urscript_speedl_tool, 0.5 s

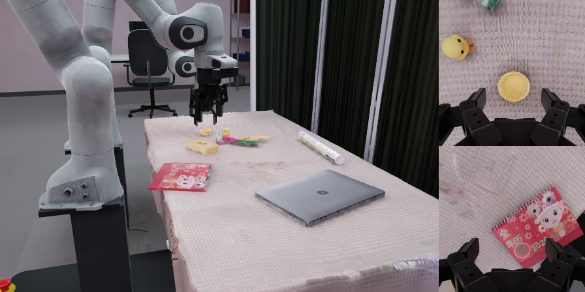R -31 276 1125, 0 100 0, -66 0 -75, 85. L -63 417 1590, 0 100 1, -97 0 -24, 72. Camera 470, 0 31 95, 100 0 0

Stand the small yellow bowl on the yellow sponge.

speedl(in_tool([0.000, 0.000, 0.000, 0.00, 0.00, 0.00]), a=5) # right
rq_move(0) # right
speedl(in_tool([0.000, 0.000, 0.028, 0.00, 0.00, 0.00]), a=5) # left
rq_move(39) # left
